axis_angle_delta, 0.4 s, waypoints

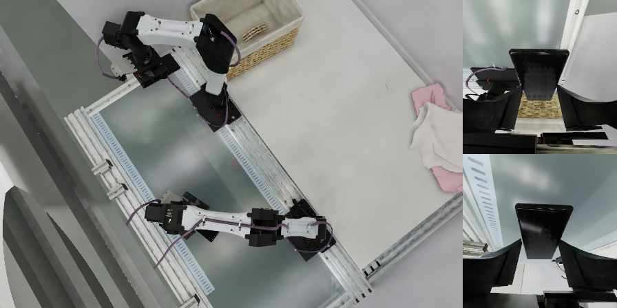R -329 -38 68, 2 -5 -100, 93 36 0, 75. L -142 493 143, -15 1 -99, -2 100 1, 74. Camera -190 -40 1043, 9 13 -99, 81 -58 0

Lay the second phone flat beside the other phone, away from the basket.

right position: 8.8 -1.9 3.3; rotation: -0.61 -0.07 -0.79 20.1; gripper: 3.4
left position: 9.3 0.5 7.7; rotation: 0.24 0.26 -0.94 28.5; gripper: 3.3
